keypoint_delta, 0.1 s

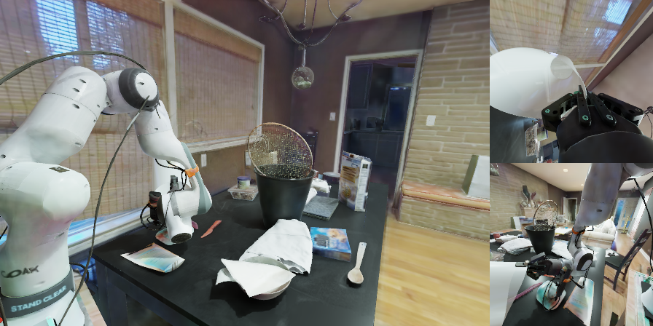R -320 297 1045, -33 -38 87, 14 -93 -35, 7. Camera 530, 0 21 98, 100 -2 0

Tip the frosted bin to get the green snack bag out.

R500493500499492496497504501
